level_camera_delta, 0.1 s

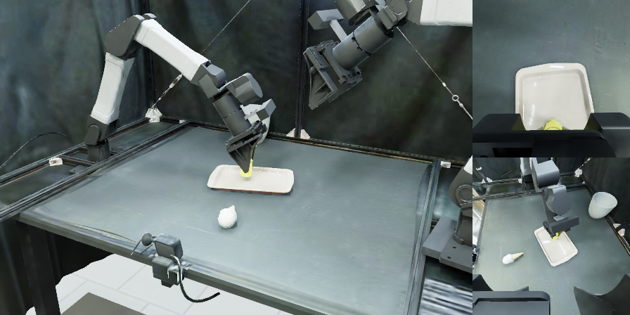R 188 235 912, -57 67 46, 62 0 78, 74. L 26 454 1068, 52 85 -13, -26 1 -97, 29. Camera 495, 0 37 93, 100 0 0

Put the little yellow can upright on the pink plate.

R500500500 L508493495499503498471
